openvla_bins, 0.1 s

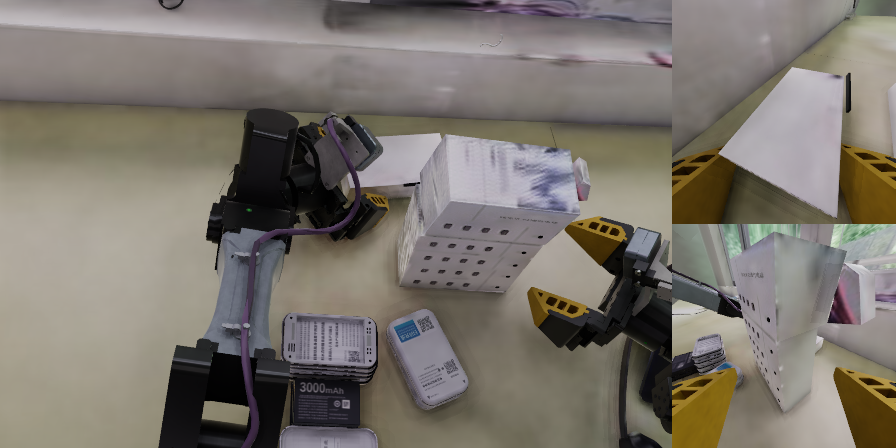R 244 42 859, -83 -53 19, 55 -69 47, 92. L 27 -64 989, 68 -23 69, 56 78 -29, 86. Camera 847, 16 -45 -88

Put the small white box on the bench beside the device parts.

128 128 128 128 128 128 255 128 129 122 127 128 128 124
